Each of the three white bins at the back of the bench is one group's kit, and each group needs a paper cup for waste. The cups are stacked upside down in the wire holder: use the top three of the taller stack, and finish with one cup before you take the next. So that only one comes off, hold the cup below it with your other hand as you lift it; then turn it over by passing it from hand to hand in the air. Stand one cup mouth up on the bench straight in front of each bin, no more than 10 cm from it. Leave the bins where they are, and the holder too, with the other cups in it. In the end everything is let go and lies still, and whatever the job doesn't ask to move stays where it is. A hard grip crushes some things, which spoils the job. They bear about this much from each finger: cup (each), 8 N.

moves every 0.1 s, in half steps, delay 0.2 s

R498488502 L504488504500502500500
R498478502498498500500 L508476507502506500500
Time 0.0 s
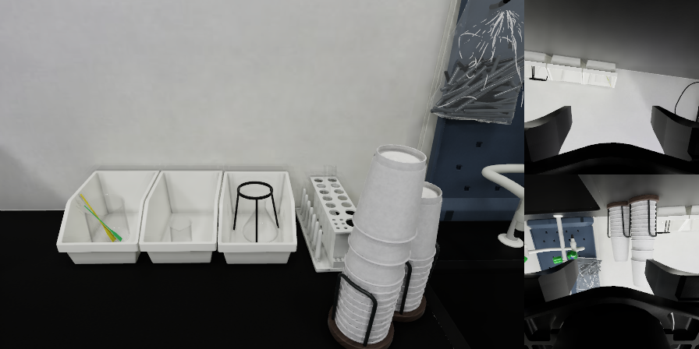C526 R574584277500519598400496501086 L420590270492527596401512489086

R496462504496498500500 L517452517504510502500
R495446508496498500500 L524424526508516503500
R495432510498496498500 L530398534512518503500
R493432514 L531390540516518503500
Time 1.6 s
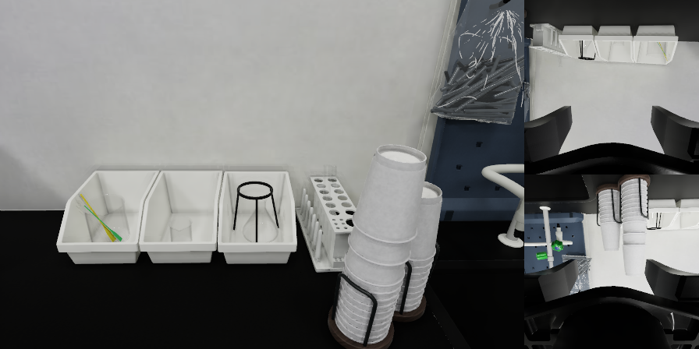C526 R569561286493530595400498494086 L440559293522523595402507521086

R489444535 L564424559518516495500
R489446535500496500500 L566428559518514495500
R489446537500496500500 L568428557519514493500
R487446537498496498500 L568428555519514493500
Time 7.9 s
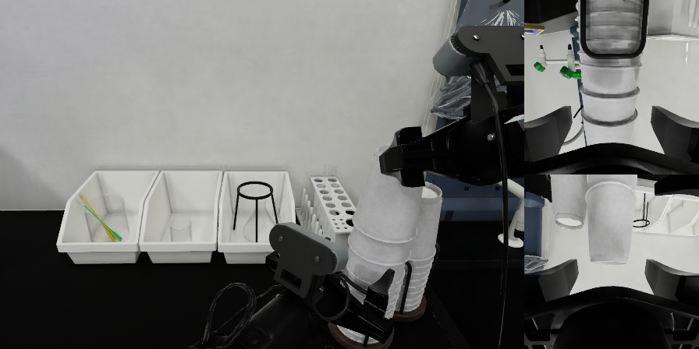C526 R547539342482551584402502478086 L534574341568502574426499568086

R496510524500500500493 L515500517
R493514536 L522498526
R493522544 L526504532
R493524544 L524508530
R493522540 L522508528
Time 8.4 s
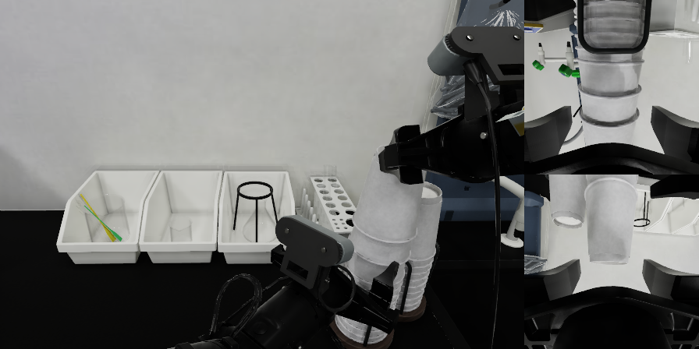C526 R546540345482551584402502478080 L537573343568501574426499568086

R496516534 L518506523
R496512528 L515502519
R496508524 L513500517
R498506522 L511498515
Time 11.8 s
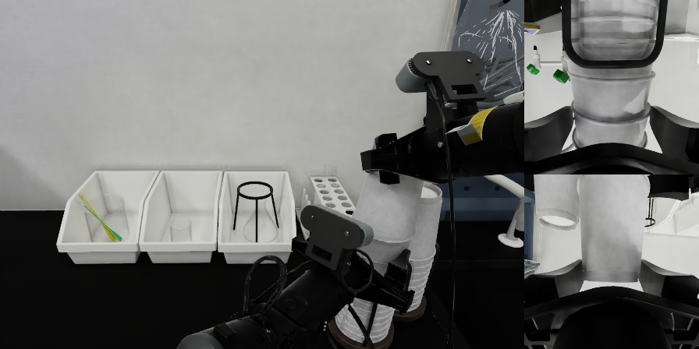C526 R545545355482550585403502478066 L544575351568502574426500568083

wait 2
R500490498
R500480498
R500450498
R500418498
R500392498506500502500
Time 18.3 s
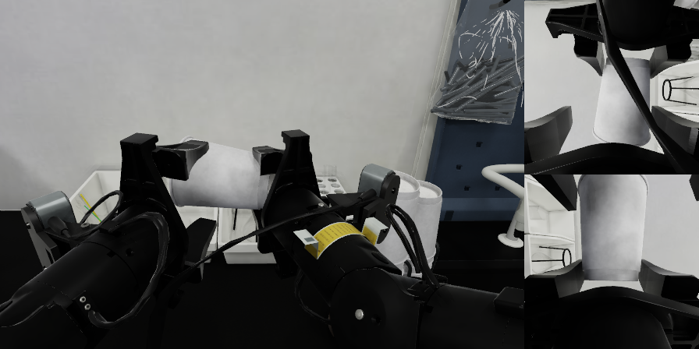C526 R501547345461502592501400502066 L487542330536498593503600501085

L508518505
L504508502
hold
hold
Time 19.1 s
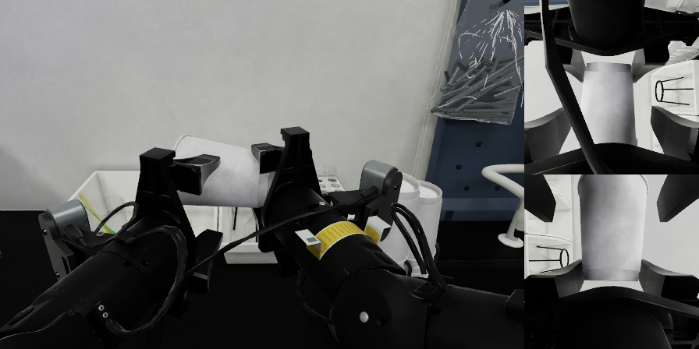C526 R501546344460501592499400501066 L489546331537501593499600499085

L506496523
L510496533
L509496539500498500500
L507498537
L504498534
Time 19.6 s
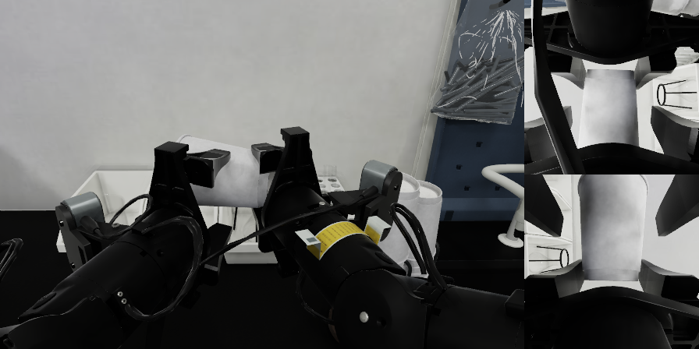C526 R501546344460501592499400501066 L492545334538501593499600499085

L500496528
L498496524
L497494520
L495492518
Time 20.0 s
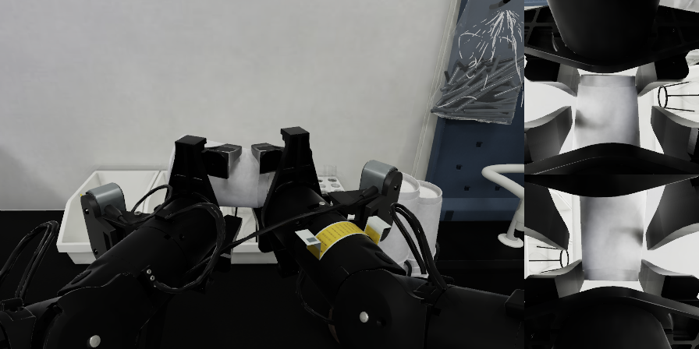C526 R501546344460501592499400501066 L494546339537502593499600499085

L495492516
L495490516
L495490514
L495490514
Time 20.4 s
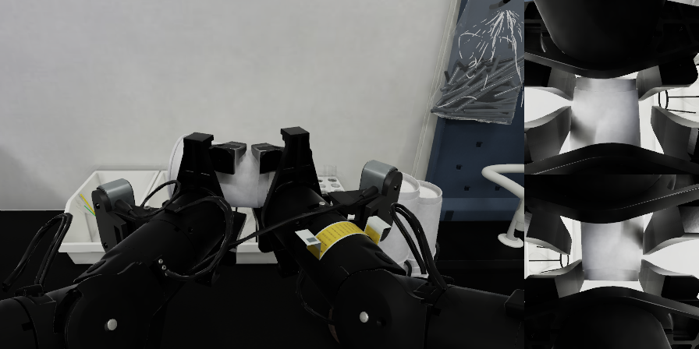C526 R501546344460501592499400501066 L495546342537502593499600498085

L491490509
L490490505
L488490503
L490490503
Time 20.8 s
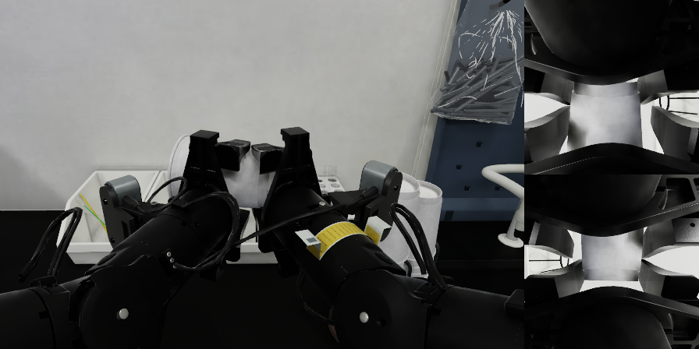C526 R501546344460501592499400501066 L496546344537502593499600499085

L490490501
L490490501
L490492501
L492492499
L494492500
L496492498
L498494498
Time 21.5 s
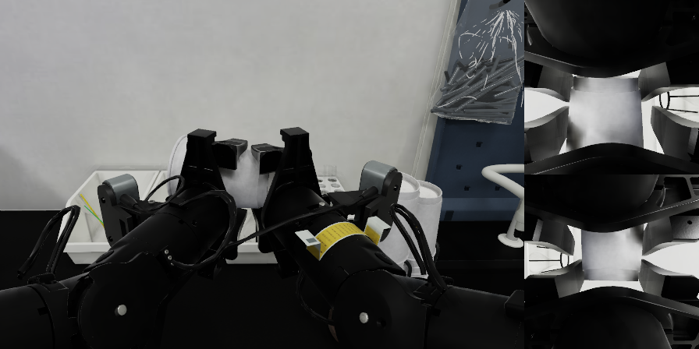C526 R501546344460501592499400501066 L495546345537502593498600498085

L498494498
L500496498
hold
hold
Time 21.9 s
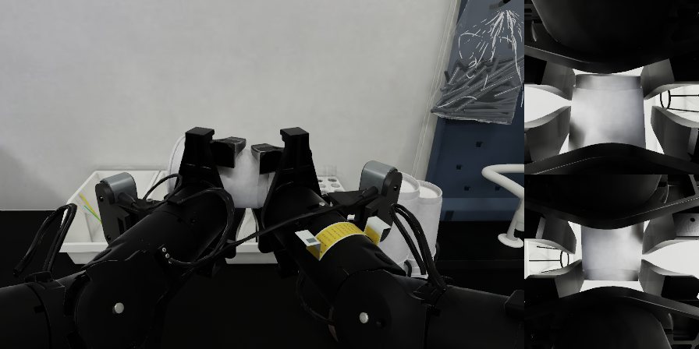C526 R501546344460501592499400501066 L494546345537502593499600499085

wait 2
L500500500502500498495
L500500500502500498495
L500500500502500500495
L498502500500500500495
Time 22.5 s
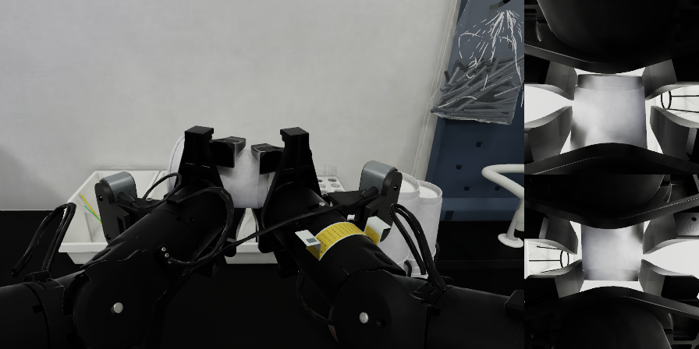C526 R501546344460501592499400501066 L495545345537501593499600499082

L498502500502500500495
L498502500502500500495
L498502500500500500495
hold
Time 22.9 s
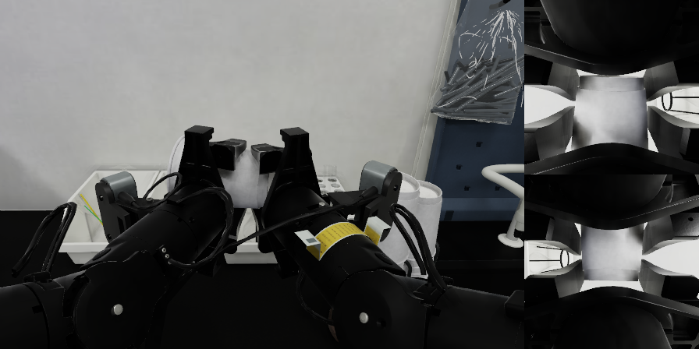C526 R501546344460501592499400501066 L495545344537500593500600500075

L500504500
L500504500
L500504500
L500504500
L500504500
L500504500
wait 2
R500498500500500500520
R500498502500500500520
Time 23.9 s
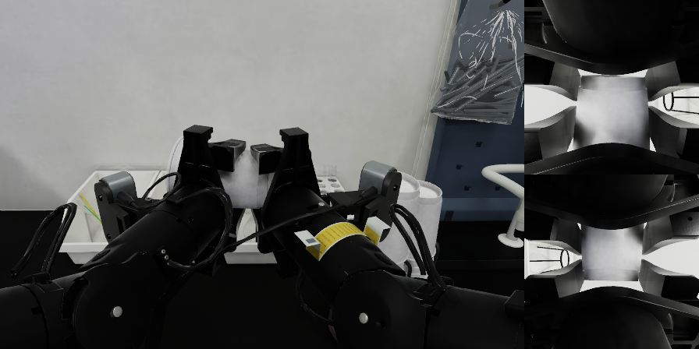C526 R500546344460501592499400501066 L495545344537500593500600500073

R500498502500500500510
L500494502
L500494502
L500494500
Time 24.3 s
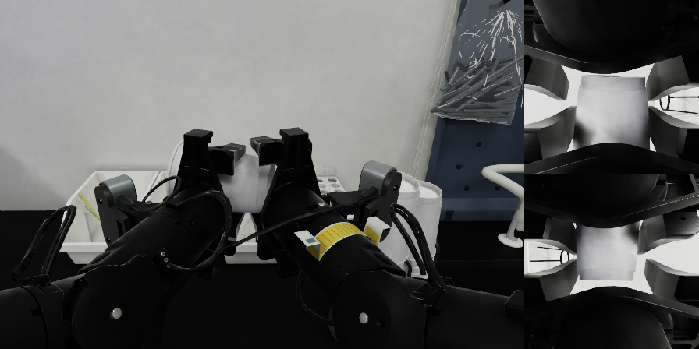C526 R501546344460501592499400501085 L495546344537501593500600499073

R505502488 L502494500
R510504479 L502494500
R519506455 L502494500
R525508436 L500494500
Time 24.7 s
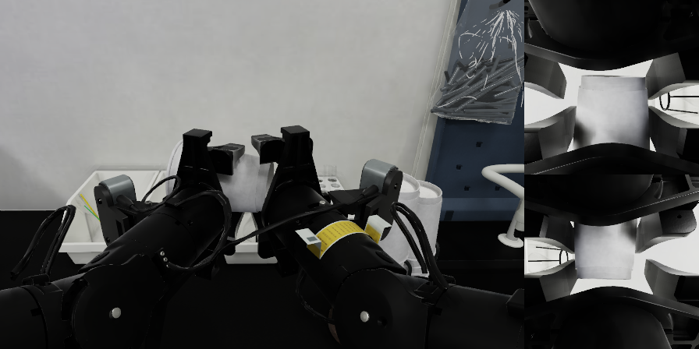C526 R501545344460501592500400500085 L494546344537502593500600499073

R521500427503494488500 L502504506502500506500
R517492431508488476500 L503514514503500510500
R510490447513486465500 L504534526506502525500
R501496458513484455500 L507556537507502537500
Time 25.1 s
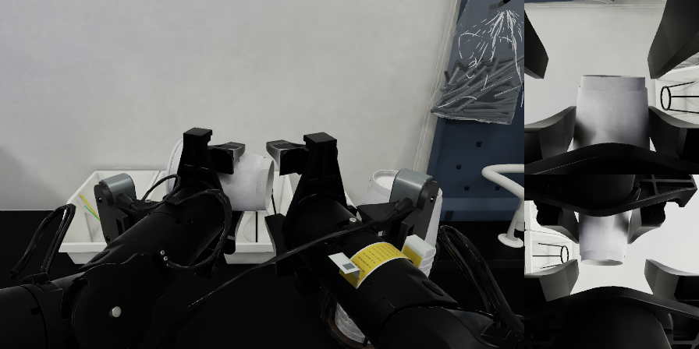C526 R506543334459499591498400498085 L494546345537501593499600499073

R502506470514486451500 L507564541511502545500
R504514476512488449500 L509562539513502547500
R509520481512490449500 L507556537513504547500
R513522485510492449500 L508552535515504547500
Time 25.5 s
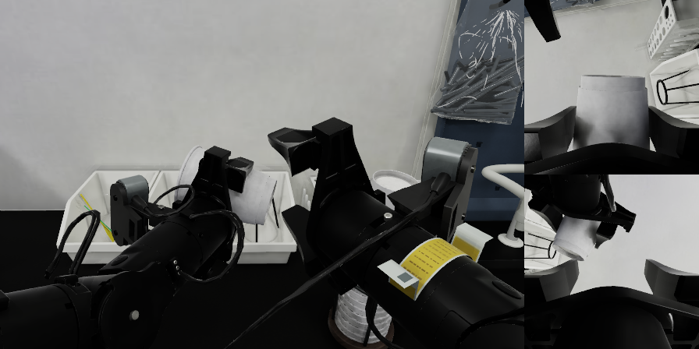C526 R507537327451499587478403486085 L495554350539505592479598504073

R519526487510494449500 L508550535515504547500
R521528489510496449500 L508552535515506547500
R527530494508498448500 L508554535515506547500
R532532498506500448500 L507556537513506545500
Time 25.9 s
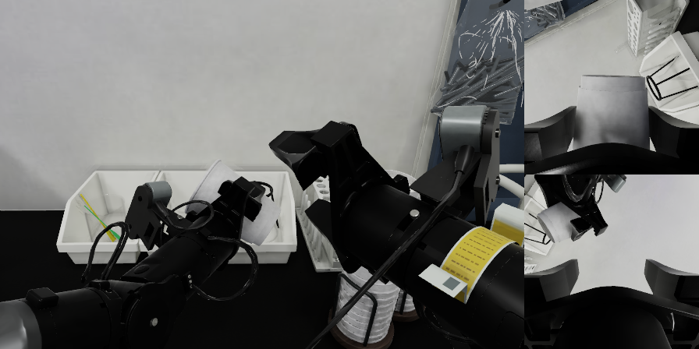C526 R510536323447504585454415475085 L497564355541509591454588512073

R540534505504504450500 L507558537513506545500
R543532509502506450500 L508558535513508545500
R551530518499508452500 L509558535513508545500
R557528522499510452500 L509558537513508545500
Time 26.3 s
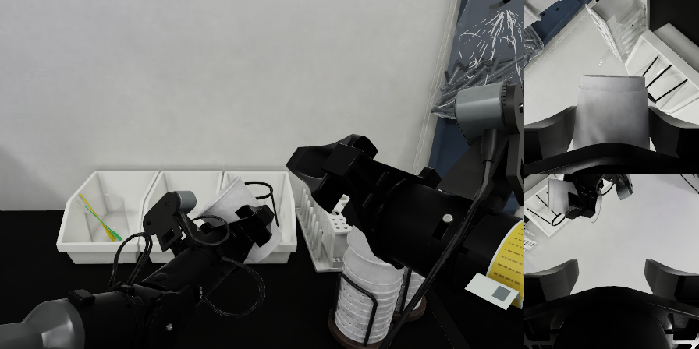C526 R517537322449513585432434470085 L499576361543515589433571520073

R564528531495514454500 L509558537515508545500
R568530535491516455500 L509558537515508543500
R567534543487516463500 L508554533515508541500
R565536549482516469500 L508548531513508539500
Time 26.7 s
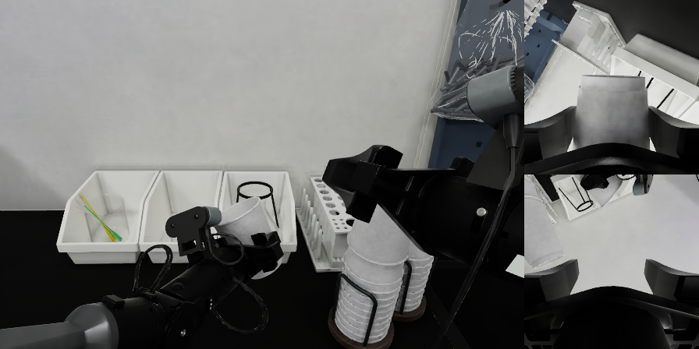C526 R528538325459524588414456473085 L501589367544521587418549530073

R550542552480514474500 L504536524515508535500
R538550553477512482500 L503526520516506533500
R527552548477508486500 L501516514518506529500
R521550546479504484500 L499508512518506527500
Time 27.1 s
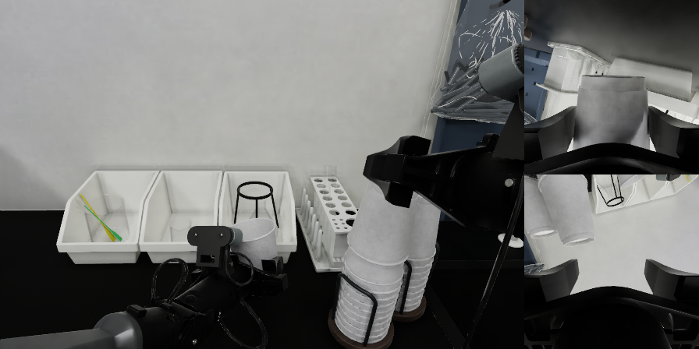C526 R539538331472533590406472481085 L503602371545527585411525539073

R513546539481502487500 L497500508516504523500
R512544533485500487500 L497494508517504519500
R508542529487498487500 L497486508515502511500
R506540525487496485500 L497482508512500501500
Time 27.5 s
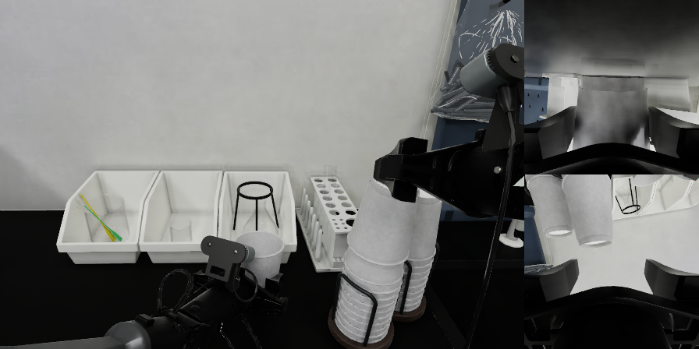C526 R544541336479541589403482485085 L503609372545530584411505546073

R502538522489494485500 L497482508508498497500
R501538520489494485500 L496486506506496494500
R501538520489494485500 L494490506504496494500
R501536518489494487500 L496494504503496492500
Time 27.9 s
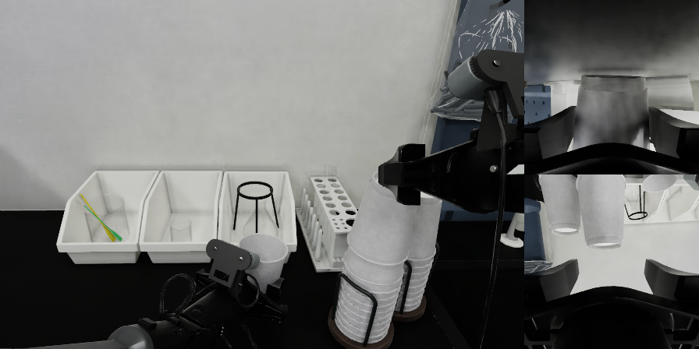C526 R546542339481544588402493482085 L503610372545529584412497548073

R501536518489494491500 L494496504501496492500
R501536516488496495500 L494498504501496492500
R497534514488498499500 L494498502498496494500
R495532512490500503500 L494498502496494494500
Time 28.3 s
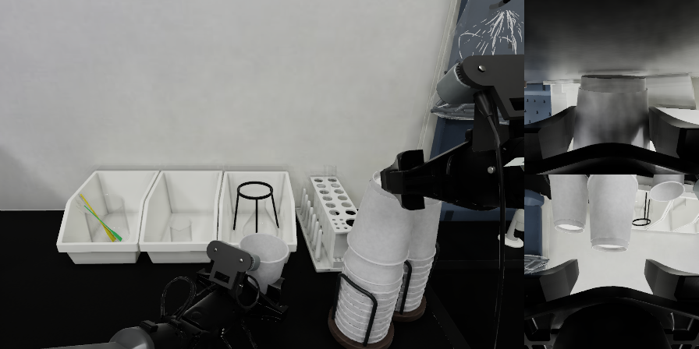C526 R547543341482546587402503478085 L504610372546526585413496548073

R493530510490502505500 L492498501496494494500
R491530507489502507500 L492498501496496494500
R491530507489502507500 L492498501496496494500
R491530507489500507500 L494498502496496494500
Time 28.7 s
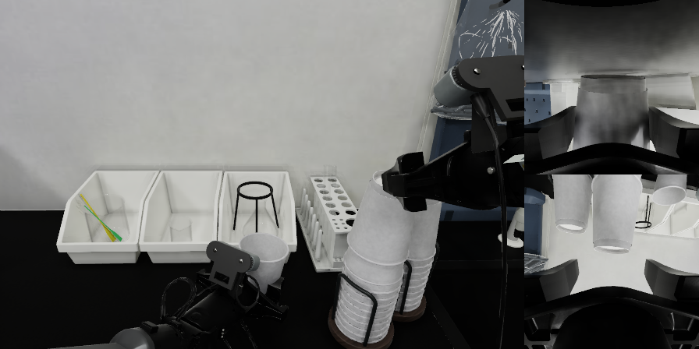C526 R548544341482547586403505477085 L503610373546526585412496548073

R492524505492500505500 L494498502498496496500
R494514502496500506500 L494498500
R498506500 L496498500
hold
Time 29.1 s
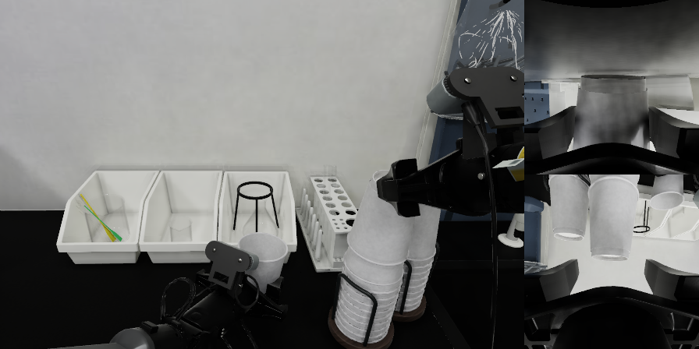C526 R547547342482550585403502477085 L503610373545526585412498547073

hold
hold
hold
L500498500500500500513
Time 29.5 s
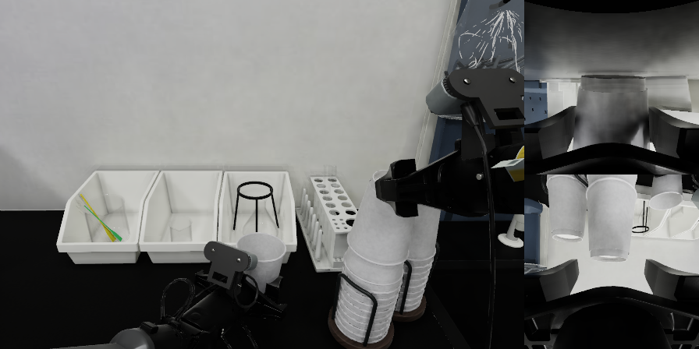C526 R547547342481550584403501477085 L503610373545526586411499546073

L500498500500500500513
L500494500500500500507
L502492502
L502492502
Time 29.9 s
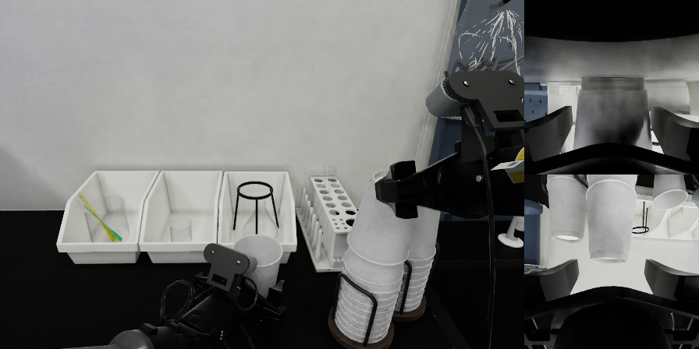C526 R547548342481550584403501478085 L502612372544527585411498547085

L502490502
L500490500
L498490496
L488486477
L477480456
L472472440
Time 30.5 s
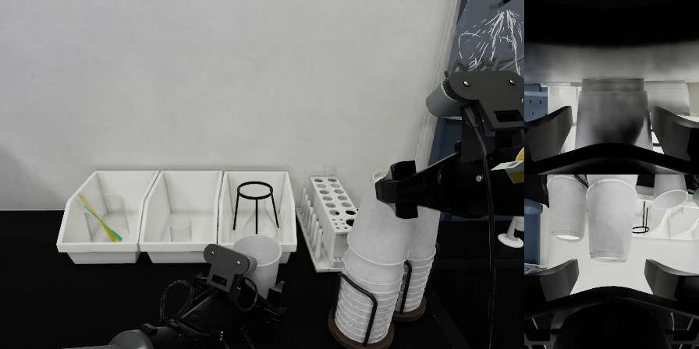C526 R547548342481550584403501477085 L502612372544528585411499546085

L471464434506500496500
L481458428508504495500
L489456427510506495500
L515452431513510493500
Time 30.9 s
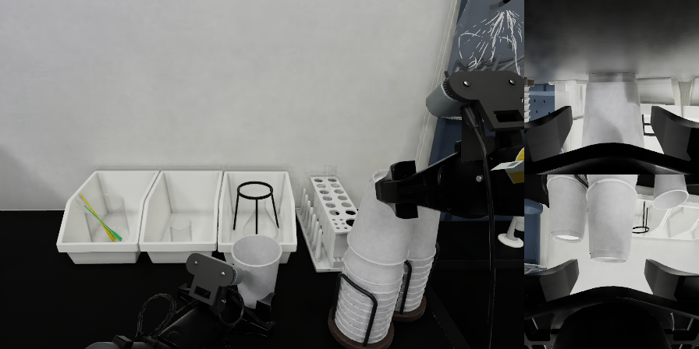C526 R547548342481550584403501477085 L497609362544529585411499546085

L541450435513512491500
L566452447515516491500
L577454456515518491500
L581458466513518491500
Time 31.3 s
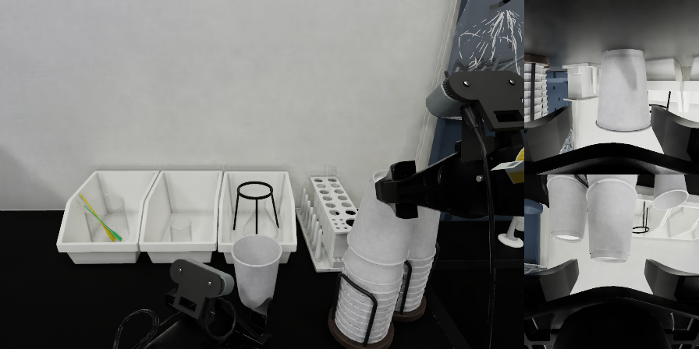C526 R547548342481550584403501477085 L498601352548523585413499549085

L580460470513516491500
L584454474513516489500
L584454476515516489500
L578462480513514489500
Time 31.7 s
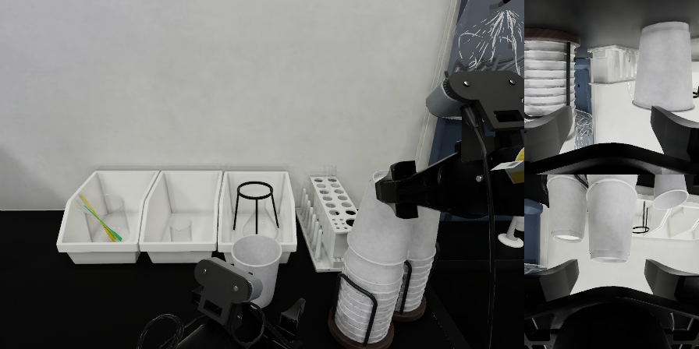C526 R547548342481550584403501477085 L510594347556516582418499557085

L569472483511512491500
L559484486509512493500
L553490488506510494500
L545494489504508494500
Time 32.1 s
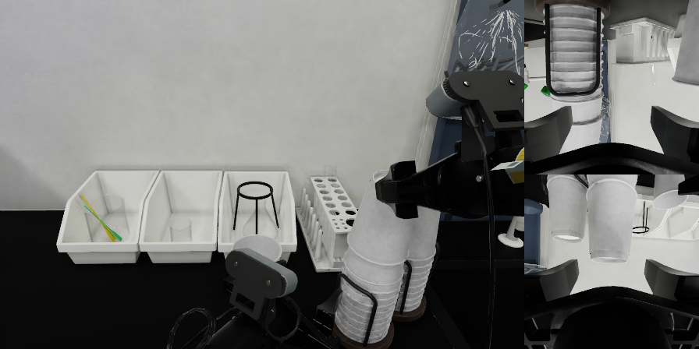C526 R547548342481550584403501477085 L521586344562507578422499562085

L541494489504508494500
L537498489504508496500
L531500490502506496500
L529500492502506498500
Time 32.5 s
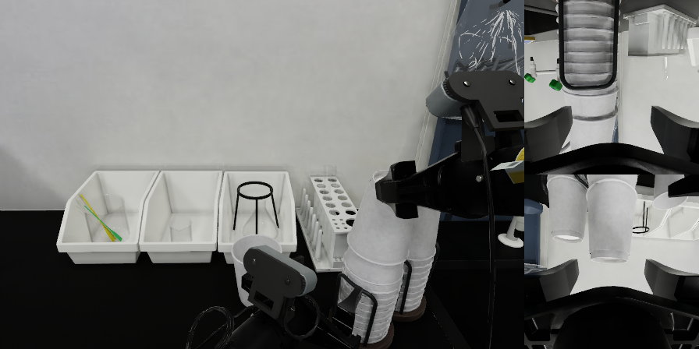C526 R547548342481550584403501477085 L527584343564504576424499564085

L527500492502506498500
L527502492
L527506492
L527508490500506498500
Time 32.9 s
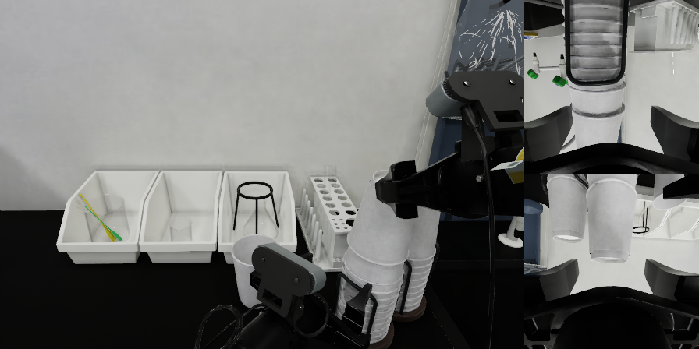C526 R547548342481550584403501477085 L529582343566502576424499566085

L525508490
L519508493
L516508495
L514510495
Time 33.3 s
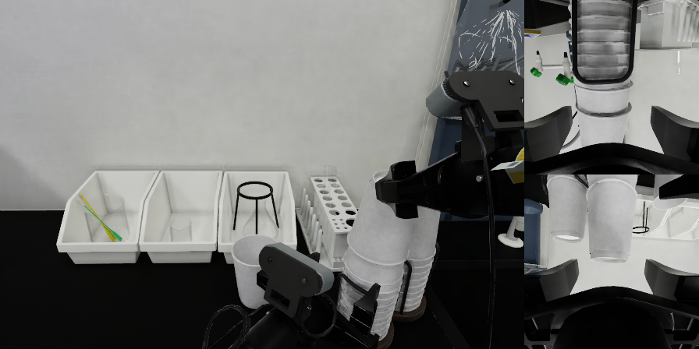C526 R547548342481550584403501477085 L532582342567501575425499567085

L512512495
L513512493
L513512493
L510508495
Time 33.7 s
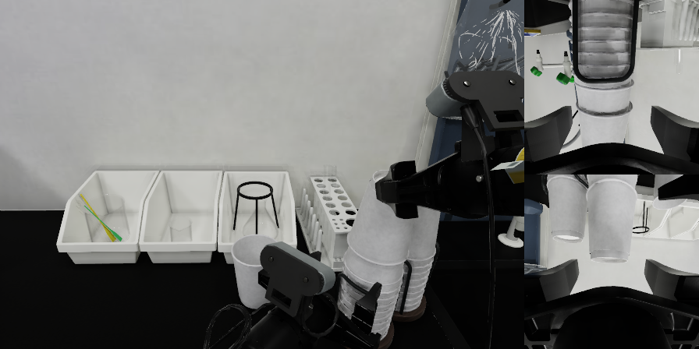C526 R547548342481550584403501477085 L532581342567500575425499567085

L506504496
hold
hold
hold
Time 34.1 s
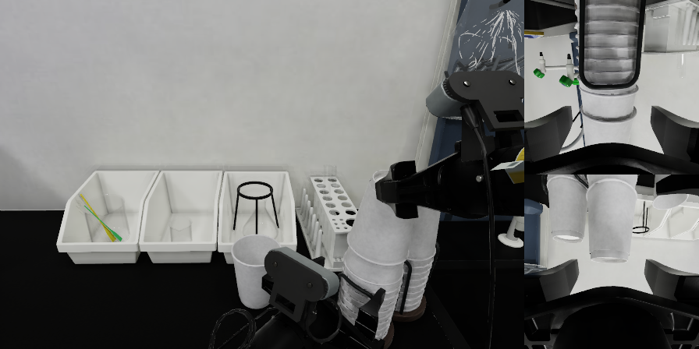C526 R547548342481550584403501477085 L533583341567501574426500567085

R497506512500500498495 L509498509
R494512522500500498495 L517496517
R492518533 L522498524
R489520541 L524502528
R489518541 L522504526
